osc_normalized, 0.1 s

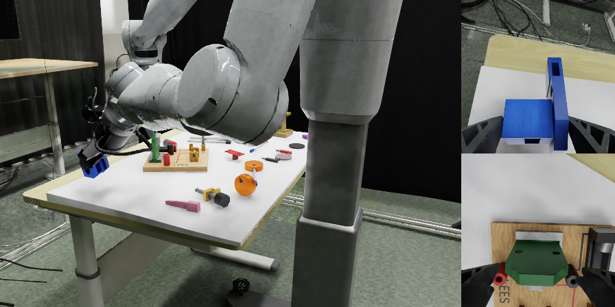R 499 -115 103, -3 0 -100, 46 -89 -1, 69. L 508 107 82, 70 -18 -69, -1 -97 24, 48. Camera -139 736 389, 41 -85 -32, -90 -43 0

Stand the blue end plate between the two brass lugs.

[0.000, 0.000, 0.000, 0.000, 0.000, 0.000, -0.77, 0.021, 0.000, 0.026, -0.058, -0.008, 0.059, 0.88]
